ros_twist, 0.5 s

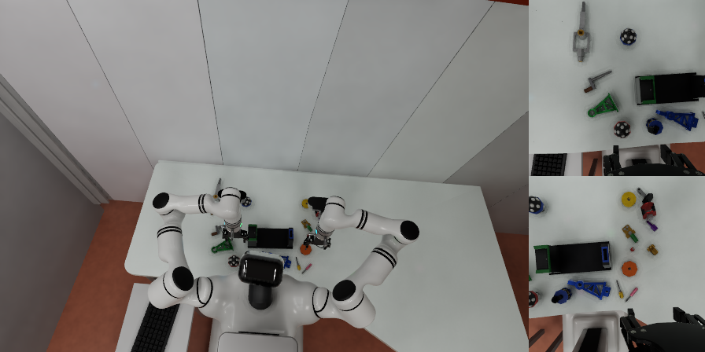R 244 -194 244, 0 0 -100, 0 -100 0, 62. L 244 117 245, -1 0 -100, 0 -100 0, 62. Camera -161 6 1423, 51 2 -86, 8 -100 3

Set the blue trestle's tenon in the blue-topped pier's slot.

right_twist: {linear: {x: -0.001, y: 0.001, z: 0.000}, angular: {x: 0.00, y: 0.00, z: 0.01}}
right_gripper: {position: 0.062}
left_twist: {linear: {x: 0.002, y: -0.012, z: -0.014}, angular: {x: -0.02, y: -0.01, z: -0.28}}
left_gripper: {position: 0.044}
